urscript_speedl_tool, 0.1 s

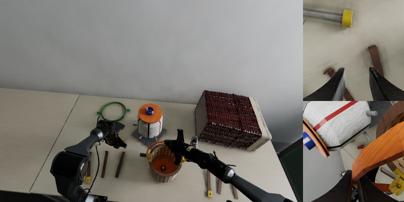R 102 725 368, -62 52 59, -6 71 -70, 5. L -175 861 417, 7 99 9, 89 -3 -45, 30. Camera 962, 2 75 66, 100 -3 0

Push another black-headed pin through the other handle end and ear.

speedl(in_tool([0.020, -0.143, -0.091, 0.09, 0.05, 0.07]), a=5) # right
rq_move(255) # right
speedl(in_tool([-0.027, -0.142, 0.070, 0.11, -0.23, -1.07]), a=5) # left
rq_move(177) # left
